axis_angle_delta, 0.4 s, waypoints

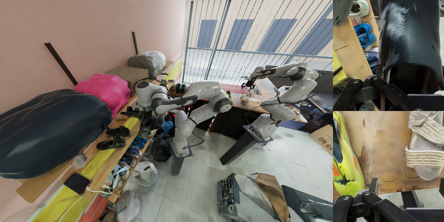R 539 -693 216, 0 0 -100, -64 -77 0, 89. L 34 752 383, 9 4 -100, -77 -63 -9, 78. Camera -481 698 968, 72 -13 -69, -18 -98 0

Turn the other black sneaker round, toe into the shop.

right position: 0.0 0.0 0.0
left position: 4.0 3.0 -0.4; rotation: 0.26 -0.11 -0.96 52.2; gripper: 3.9
